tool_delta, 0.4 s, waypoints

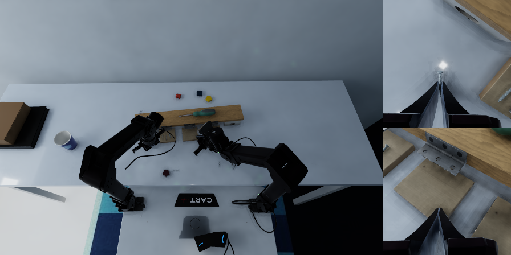R 22 912 451, -58 58 57, 70 0 71, 1. L -211 914 409, -13 99 11, 78 3 63, 4. Camera 933, -1 87 49, 100 1 0

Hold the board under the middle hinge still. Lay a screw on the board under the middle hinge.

R497500501500498501501 L500499482499500500497
